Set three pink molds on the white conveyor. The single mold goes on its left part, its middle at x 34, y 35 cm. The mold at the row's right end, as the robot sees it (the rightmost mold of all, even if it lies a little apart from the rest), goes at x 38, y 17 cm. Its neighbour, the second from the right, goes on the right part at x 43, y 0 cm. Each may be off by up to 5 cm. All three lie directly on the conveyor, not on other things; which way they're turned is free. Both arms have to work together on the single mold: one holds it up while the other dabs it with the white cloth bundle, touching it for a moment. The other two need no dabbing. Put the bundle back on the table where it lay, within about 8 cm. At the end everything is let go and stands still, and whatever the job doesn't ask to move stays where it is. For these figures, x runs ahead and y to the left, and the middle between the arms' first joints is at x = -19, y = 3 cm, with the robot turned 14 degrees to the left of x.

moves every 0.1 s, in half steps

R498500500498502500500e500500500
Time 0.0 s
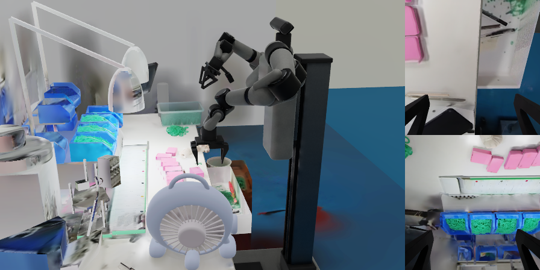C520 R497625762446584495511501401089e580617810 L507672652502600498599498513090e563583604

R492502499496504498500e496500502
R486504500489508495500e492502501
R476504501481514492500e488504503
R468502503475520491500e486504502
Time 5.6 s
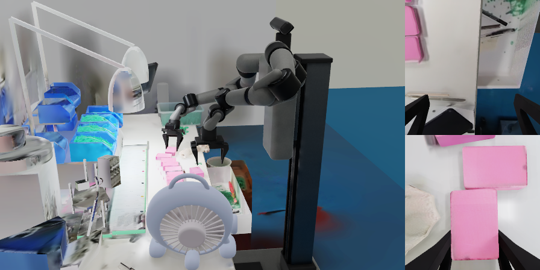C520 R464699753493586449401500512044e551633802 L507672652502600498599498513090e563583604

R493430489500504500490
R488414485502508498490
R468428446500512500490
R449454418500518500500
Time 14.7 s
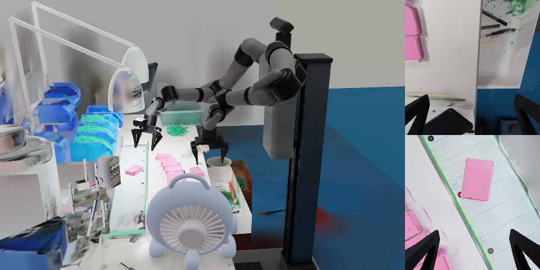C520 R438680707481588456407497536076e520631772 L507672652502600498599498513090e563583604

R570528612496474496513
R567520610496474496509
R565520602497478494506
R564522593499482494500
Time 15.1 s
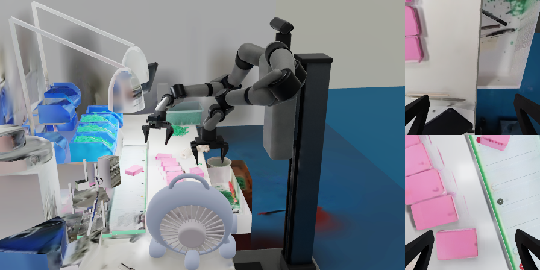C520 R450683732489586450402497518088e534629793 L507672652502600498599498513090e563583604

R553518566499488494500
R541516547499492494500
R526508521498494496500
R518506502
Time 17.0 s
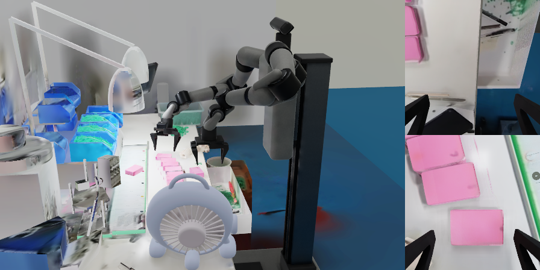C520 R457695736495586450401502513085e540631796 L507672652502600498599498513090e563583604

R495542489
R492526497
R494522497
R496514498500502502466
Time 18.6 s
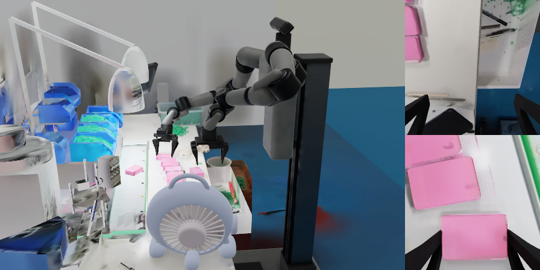C520 R457700735494586450401501513065e540634794 L507672652502600498599498513090e563583604

R498462500
R482428498500508502500
R467410506502518500500
R417416505502530504500
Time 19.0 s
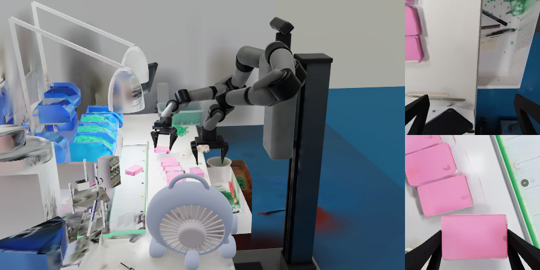C520 R453689735490587451402501522066e537632793 L507672652502600498599498513090e563583604

R387442500500538504500
R376476493498544502500
R371488488498544504500
R395510487498536504500
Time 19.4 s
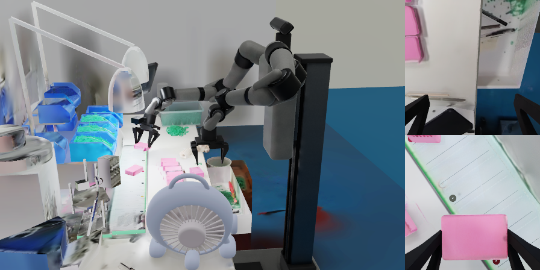C520 R433688735478587456412501547066e526632782 L507672652502600498599498513090e563583604

R419526487498526504500
R452532493498514502500
R474528495498506502500
R484514498
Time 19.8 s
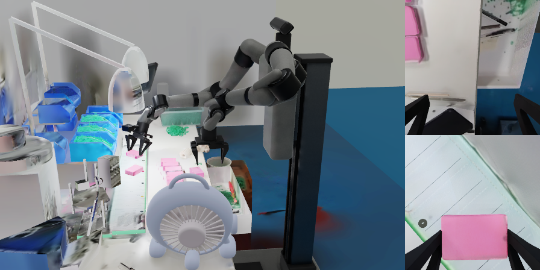C520 R423696733473587458418502557066e520634770 L507672652502600498599498513090e563583604

R487508505
R489500505
R493498505
R493496505
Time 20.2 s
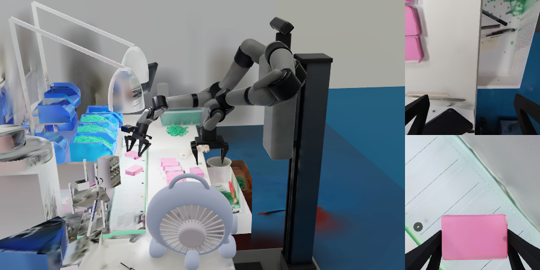C520 R422697733472587458418501557066e520634769 L507672652502600498599498513090e563583604

R493496505
R493496507
R493496507
R495498506
R497498506
R497498506
hold
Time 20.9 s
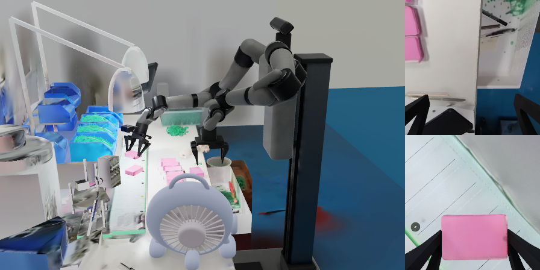C520 R422697734472586459418501558066e520634769 L507672652502600498599498513090e563583604

hold
hold
R500500498500500502523
R500500498500500502523
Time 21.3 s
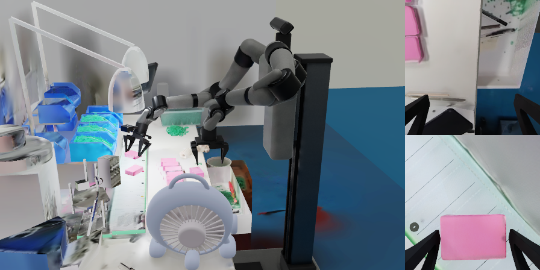C520 R421697734471586459419500558080e520634769 L507672652502600498599498513090e563583604

R500500498500500500514
hold
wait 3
R504478500
R506458503
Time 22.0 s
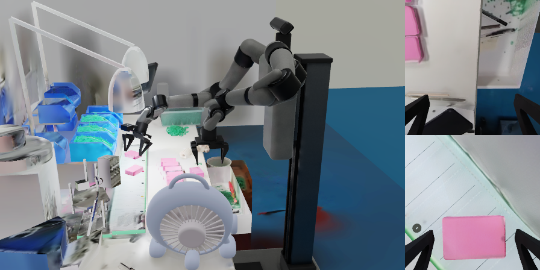C520 R421694733470586459419499558087e520634771 L507672652502600498599498513090e563583604

R527428509
R555416516502502496500
R594450526507506493500 L494508519508498501500e487494507
R627500532507508489500 L490514537514496502500e481504508
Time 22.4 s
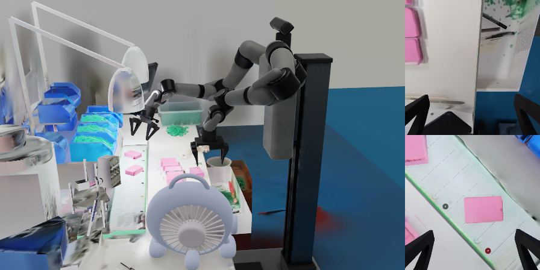C520 R433678736469587461420498560087e527633782 L506674653502600501599497515090e562584605

R643532538507510487495 L479522566531492507500
R636530547511514489495 L472528588547488511500
R633518537509512489491 L483538587553484512491
R633518533507510489493 L489540581555482510491
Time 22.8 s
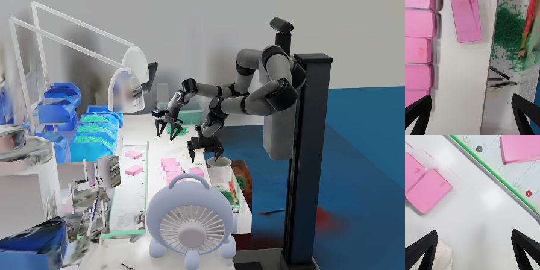C520 R460681744472591469426500567078e544639793 L501678672492594534597500523082e561592604

R629522534507510491495 L484538573551482512490e502540498
R628522530507508491500 L478538574547482513494e496548504
R603520519505506490500 L483528569535488512500
R582508525507504495500e521392581 L487518561525492509500
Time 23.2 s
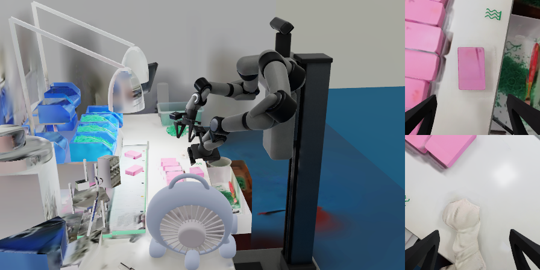C520 R479685749475593473429501571075e556636802 L497685685480579558594500533074e561601604

R553498516e510416555 L491508531512496503500
R531504513504502496500e505454529 L491502509
R507502507 L494496501
L496498502
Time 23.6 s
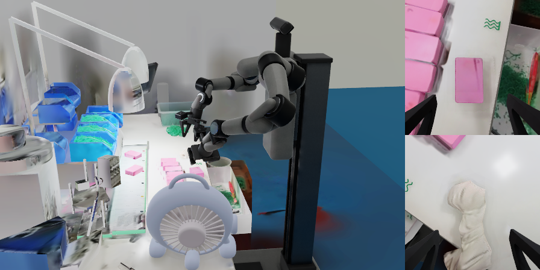C520 R485685751476594476430500571075e557626808 L497686688479577560594500534074e561604604

L496498502
L496498502
L496498500
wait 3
R500518498500498500500 L495514508
R502534498500494500500 L492528515
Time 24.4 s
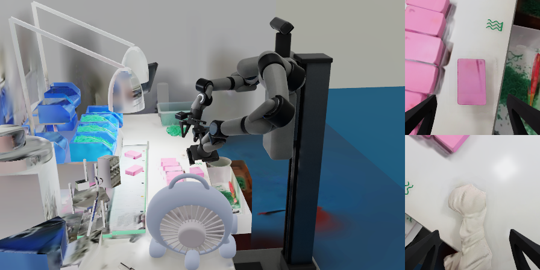C520 R484687750475593475429500570075e557626808 L496687688478577560594500534074e560606605

R506558499500490498500e489470509 L492546521
R504566500500488498500e485474506 L496558522500504500500
R504554504500494498500 L498552514
R496534504 L501536512
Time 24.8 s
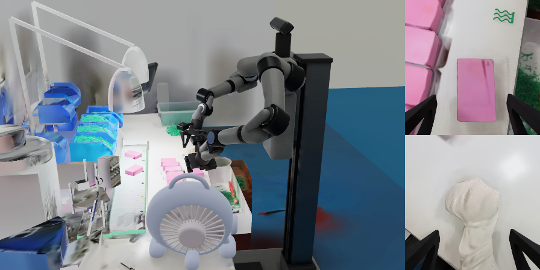C520 R485698750476594474426500567075e556624809 L494697691478577560594501534074e557614608

R498526500 L503526508
R505526494 L504522504
R500512496500498498495e488492499 L504510504502502500460
R500504498500498498495e488488501 L504504504502502500460
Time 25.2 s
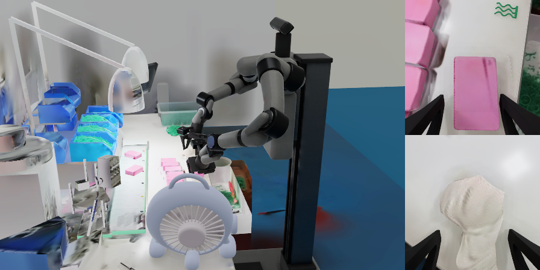C520 R486702750477594473425501566072e556625808 L494700691478577560594500534050e557616609

R496498500500500500491 L504502502500502500469
R498500502500502500491 L504502502500502500487
R500500502500500500491 L504502502500500500487
R500500504500500500491 L504502502500500500487
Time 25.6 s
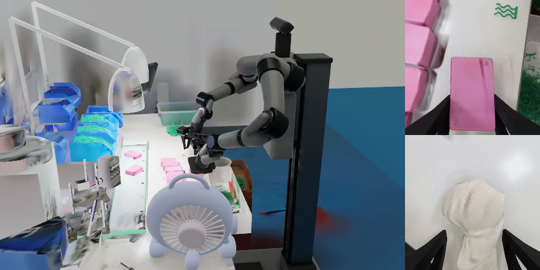C520 R486702749477594473425501566058e555624808 L494700691478577560594500534041e557616609

R500500502500500500491 L504502502
R500500500500500500491 L504502500
R500500500500500500491 L504502502
R500500500500500500491 L504502500
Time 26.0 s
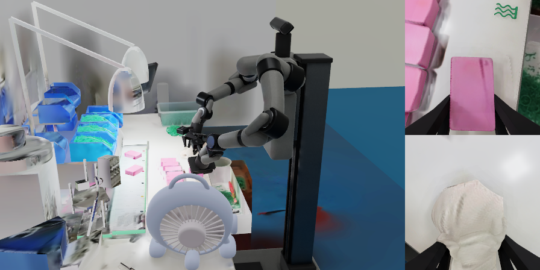C520 R486702749477594473425501566047e555624808 L494700691478577560594500534041e557616609

R500500500500500500491 L504502500
R500500500500500500491 L504502500
R500500500500500500495 L504502500
R500500500500500500495 L504504500
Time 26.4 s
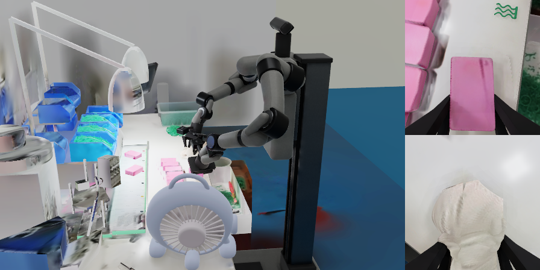C520 R486702749477594473425501566045e555624808 L494700691478577560594500534041e557616609

R500500500500500500495 L504502500
R500500500500500500506 L504502500
L504502500
L504502500
L504502500
L504504500
L504504500
L504502500
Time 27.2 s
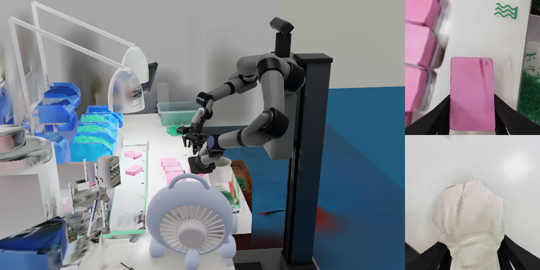C520 R486702749477594473425501566045e555624808 L494700691478577560594501533041e557616609

R494480499 L500488500
R488460499 L496474500
R476422501500494504500 L485448504504504500490
R472398499497488506500 L474430503508506503490
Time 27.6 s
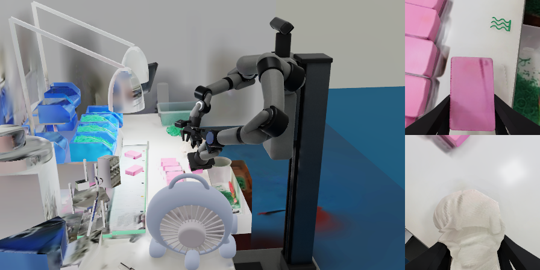C520 R482691749476593471424501565045e553618810 L492694693479575563595500532041e556615609

R468382495493476509500e473376525 L455426521517508508490
R473382489489468509500e476348520 L447430541527512509490
R474394463489466509500 L450448557527514507490
R477410431487464511500 L453464559524512505490
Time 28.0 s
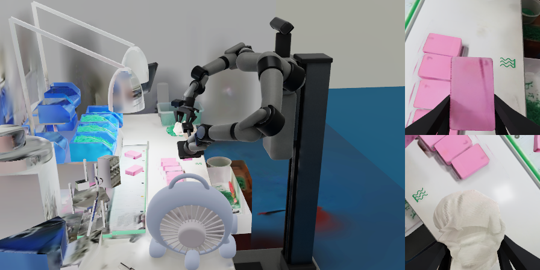C520 R476669744478589459412500547045e549599812 L482682700481564575597501524041e553615610

R494450393483466508500 L468476553518508502490
R498478387487472505500 L476482540512504501490
R505492402488482501500e465556468 L490490521506502501490
R496488429492488503500e468520476 L495492510
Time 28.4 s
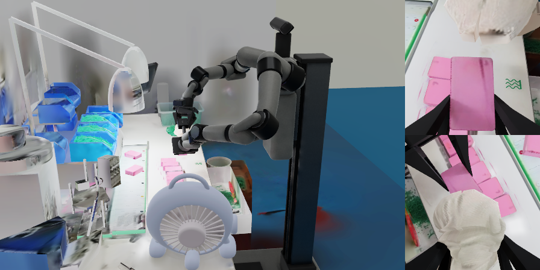C520 R477666724486584448405503531045e544612808 L478680706482559579598501522041e549619613

R486490476499496506500 L500494504
R491494491 L498496502
R498498496 L500496502
L500494502
L500496502
hold
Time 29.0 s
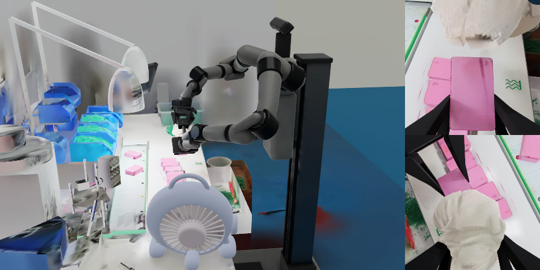C520 R476665723484584448405501530045e542612807 L478680706482558579598501522041e549619613

hold
hold
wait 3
R502520500
R500538500
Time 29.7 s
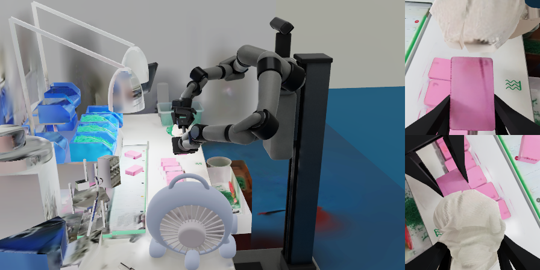C520 R475666722483584448404499530045e542612806 L478680706482558579598501522041e549619613

R502550498
R502554502e502506496
R502542500e498496498
R498526504
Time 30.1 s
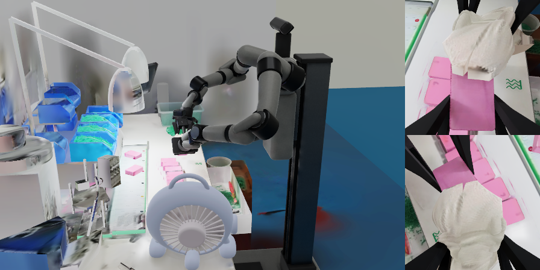C520 R477676722485584447404501529045e542614805 L478680706482558579598500522041e549619613

R491508505
R497506506
R498504504
R500504504
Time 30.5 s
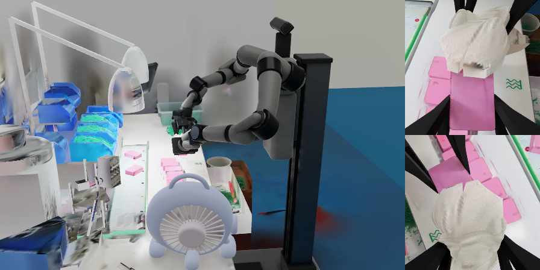C520 R476676722484584448404500530045e542614805 L478680706482558579598500522041e549619613

R500506504
R500506504
R500504504
hold
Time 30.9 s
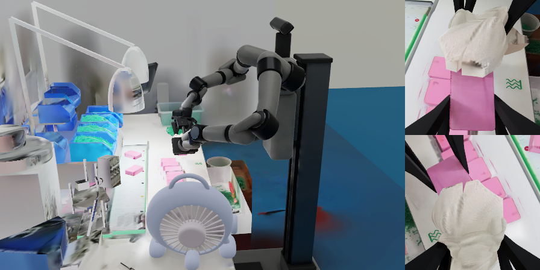C520 R476676722484584448405500530045e542614805 L478680706482558579598500522041e549619613

hold
R498506498
R498512496
R501514494
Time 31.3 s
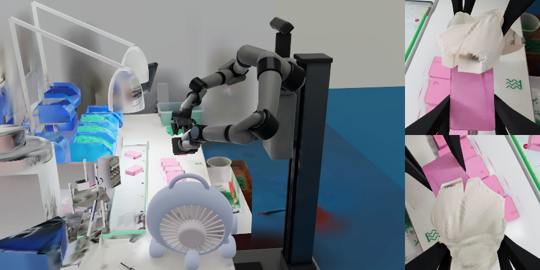C520 R475678723483584448405500530045e542615805 L478680706482558579598500522041e549619613

R503510492
R503506492e494490497
R503504494e494488499
R500496496
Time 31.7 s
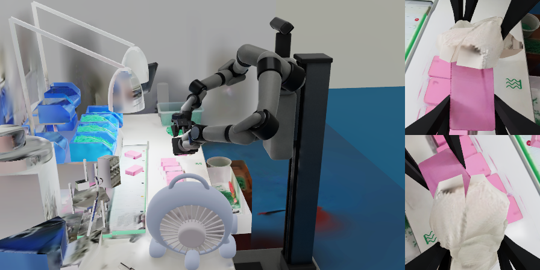C520 R475680722483584449405500530045e541615805 L478680706482558579598500522041e550619613

R500494496
R503494494
R503494494
R500496496
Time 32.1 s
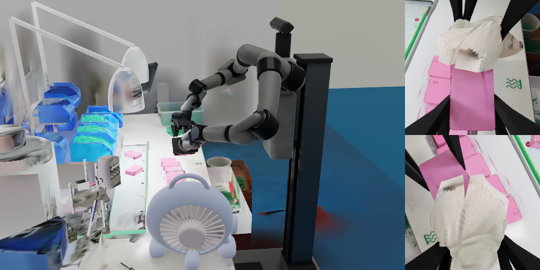C520 R475679722483584448405500530045e541614805 L478680706482558579598500522041e550619613

R502498498
R502498498
hold
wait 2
R503492508
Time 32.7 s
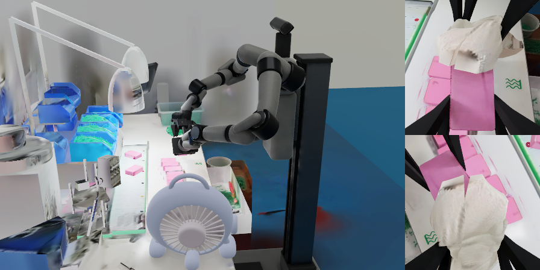C520 R475679722484584448405500530045e541613805 L478680706482558579598500522041e550619613

R506484517
R508482537502504498500 L488500485
R505492563508510497500 L474504463
R503508583516518498500e514434518 L448508426494492499490
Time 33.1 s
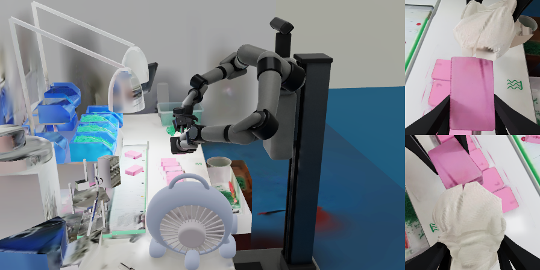C520 R477676729483585450406501534045e544607808 L475679704483557580598500521041e549618613

R505518585521522494500e509442511 L434510400492486499490
R501522585523526490500 L428512386488480497490
R493522588527530491500 L425516377485474494490
R498540574525528489500 L425514379483468492490
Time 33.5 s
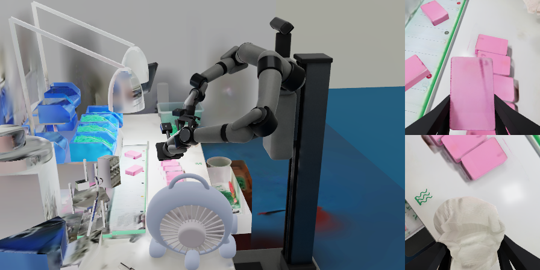C520 R479680744482592466413502550045e544601809 L460679684473562574594500534041e548615612

R495550564523526490500 L427514377481466492490
R496562540515520492500e485536486 L427514379483466492490
R500572516509514491500e484546482 L424510381483464492490
R497562506507506495500 L424512387485466490490
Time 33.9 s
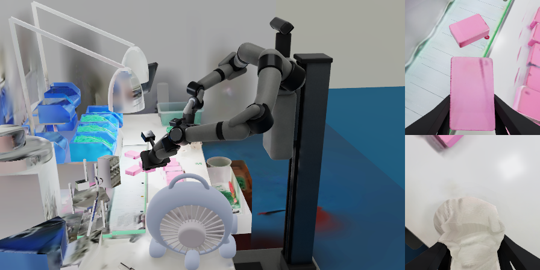C520 R478692751485596477420502561045e542607807 L445681661462571559584500554041e544613613

R488544501 L424514389487470491490
R498540502 L443540411491476493490
R504538502 L461566433493482493490
R502528500 L485574468497492494490
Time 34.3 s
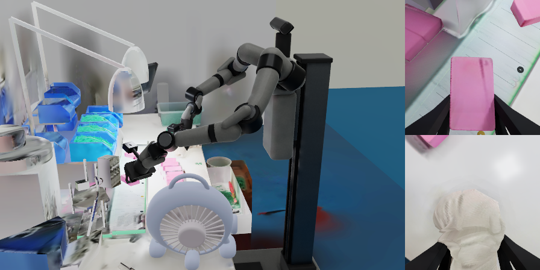C520 R476698751483596479421499561045e541612805 L433686646456576548575501566041e538615619

R502524498 L501564490
R504516502 L503542494
R506512503 L499530492
R506510505 L502518484
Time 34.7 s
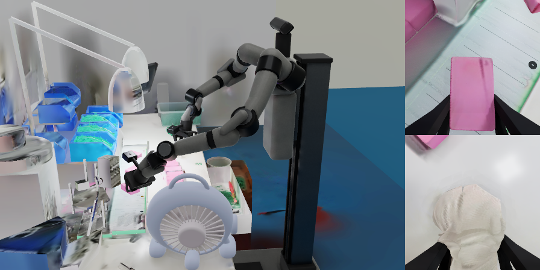C520 R476699750483596479421500561045e541614804 L433695646457576549575500566041e535620623

R506510505 L505512487
R506510505 L505508487
R506508505 L506508485
R504506502 L506510485
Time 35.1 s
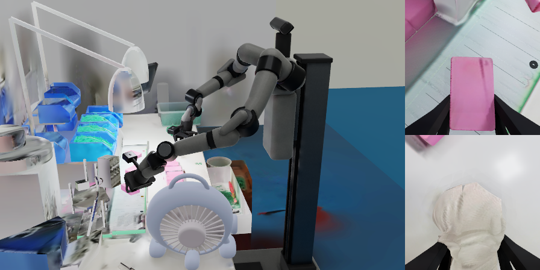C520 R476700751484596479421500561045e541614804 L433696646457576549575500566041e535620623

R502504502 L503506488
L503504490
L501502492
L501502494
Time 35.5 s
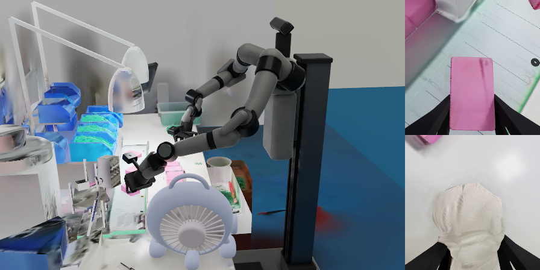C520 R476701751484596479421500561045e541614804 L433696645457576548575500567041e535620623

L500502496
hold
hold
R500500500500500500535 L500500498498498500524
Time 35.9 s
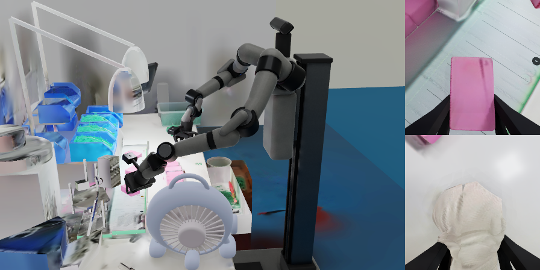C520 R476701751484597479421500561045e541614804 L433696645457576548574500567041e535620623

R500500500500500500535 L500500498498498500524
R502480502500500500521 L504486496500500500518
R504460504 L505470494
R507428509 L516448484
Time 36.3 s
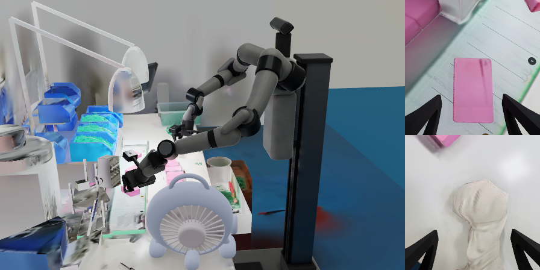C520 R479697749486596477420503560079e541611805 L434692644457576549575500567064e537618620

R499404526 L525434473
R495414530503502506500 L533434453
R499438528506502505500 L542446442
R500468516 L542470450496496498500
